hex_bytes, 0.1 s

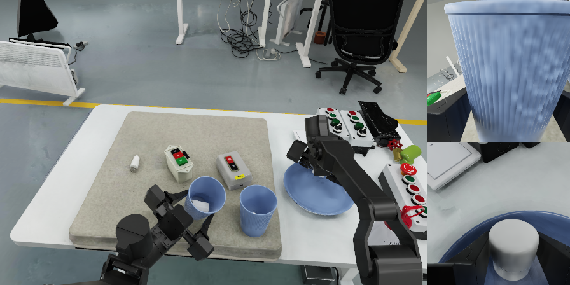R 337 617 577, 38 75 54, 79 3 -61, 36. L -24 539 386, 64 3 77, 70 39 -59, 64. Camera 605, 1 67 74, 100 -2 0

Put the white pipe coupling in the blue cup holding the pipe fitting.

84F7FD7A081E82D815B2580080080080080080062F
